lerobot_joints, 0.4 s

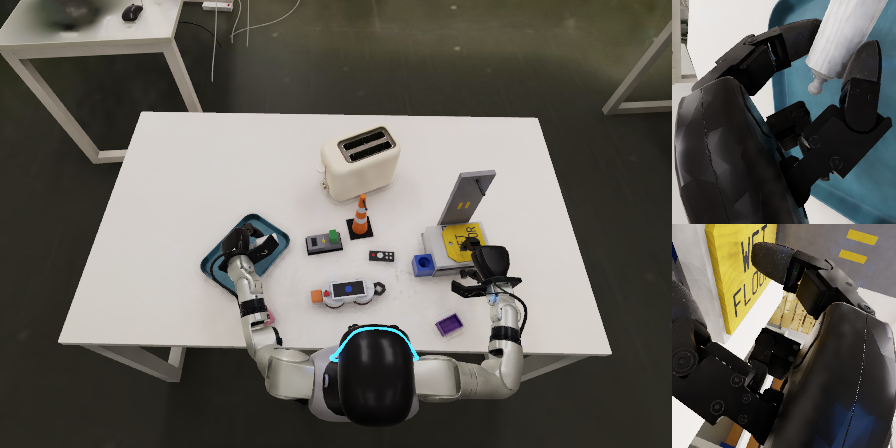R joints 1 -59 -1 15 -28 -17 -3, 329 -296 79, 43 14 -89, 86 24 45, 50, tips 2 54 133, 0 114 129, -40 45 61. L joints -20 24 15 20 40 16 -20, 387 264 47, 36 -51 -78, -91 -39 -16, 27, tips -3 -70 130, -3 -102 133, -41 -42 56. Camera -120 48 1046, 50 1 -87, 1 -100 0
{"right_j1.pos": 1.2, "right_j2.pos": -59.3, "right_j3.pos": -0.7, "right_j4.pos": 15.1, "right_j5.pos": -27.9, "right_j6.pos": -17.1, "right_j7.pos": -3.3, "right_grip.pos": 53, "right_thumb_x.pos": 2.4, "right_thumb_y.pos": 54.1, "right_thumb_z.pos": 132.9, "right_index_x.pos": 0.3, "right_index_y.pos": 114.0, "right_index_z.pos": 128.7, "right_middle_x.pos": -40.2, "right_middle_y.pos": 44.5, "right_middle_z.pos": 60.9, "left_j1.pos": -19.6, "left_j2.pos": 24.3, "left_j3.pos": 14.9, "left_j4.pos": 20.2, "left_j5.pos": 39.9, "left_j6.pos": 16.0, "left_j7.pos": -19.9, "left_grip.pos": 29, "left_thumb_x.pos": -2.7, "left_thumb_y.pos": -69.8, "left_thumb_z.pos": 130.3, "left_index_x.pos": -3.3, "left_index_y.pos": -102.4, "left_index_z.pos": 133.3, "left_middle_x.pos": -40.8, "left_middle_y.pos": -41.9, "left_middle_z.pos": 55.7}

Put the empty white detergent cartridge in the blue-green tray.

{"right_j1.pos": 2.0, "right_j2.pos": -60.3, "right_j3.pos": -2.0, "right_j4.pos": 15.6, "right_j5.pos": -27.6, "right_j6.pos": -16.8, "right_j7.pos": -3.7, "right_grip.pos": 60, "right_thumb_x.pos": 2.5, "right_thumb_y.pos": 54.5, "right_thumb_z.pos": 132.8, "right_index_x.pos": 0.4, "right_index_y.pos": 113.7, "right_index_z.pos": 128.7, "right_middle_x.pos": -40.2, "right_middle_y.pos": 44.5, "right_middle_z.pos": 60.9, "left_j1.pos": -20.4, "left_j2.pos": 23.6, "left_j3.pos": 14.4, "left_j4.pos": 25.5, "left_j5.pos": 39.3, "left_j6.pos": 12.3, "left_j7.pos": -16.7, "left_grip.pos": 0, "left_thumb_x.pos": -2.7, "left_thumb_y.pos": -69.7, "left_thumb_z.pos": 130.3, "left_index_x.pos": -3.3, "left_index_y.pos": -102.6, "left_index_z.pos": 133.3, "left_middle_x.pos": -40.8, "left_middle_y.pos": -41.9, "left_middle_z.pos": 55.7}
